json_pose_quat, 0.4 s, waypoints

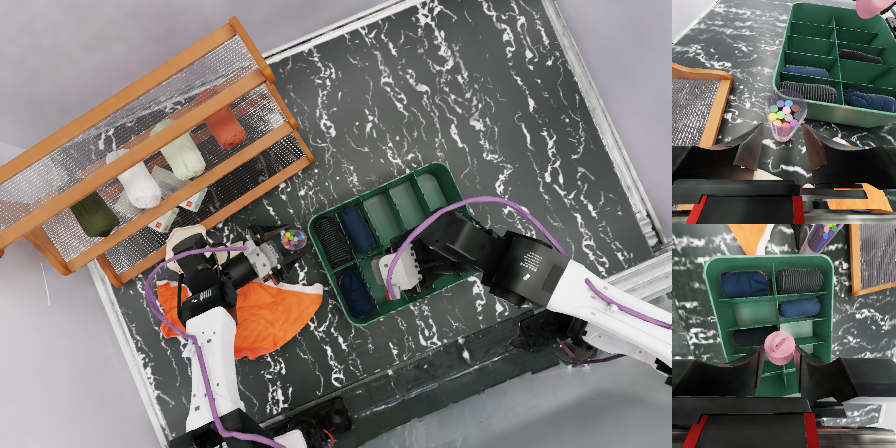R 282 -21 152, 17 60 -78, 98 -7 16, 43. L 379 171 63, 16 -94 -28, -98 -18 3, 63. Camera 349 85 898, 3 -1 -100, -38 -92 0
{"right": {"position": [0.282, -0.021, 0.152], "rotation": [0.162, -0.674, -0.661, -0.287], "gripper": 0.043}, "left": {"position": [0.379, 0.171, 0.063], "rotation": [0.392, 0.620, -0.507, 0.453], "gripper": 0.063}}

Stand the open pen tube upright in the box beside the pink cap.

{"right": {"position": [0.248, -0.080, 0.131], "rotation": [0.075, -0.678, -0.704, -0.199], "gripper": 0.000}, "left": {"position": [0.379, 0.169, 0.089], "rotation": [0.390, 0.619, -0.508, 0.454], "gripper": 0.064}}
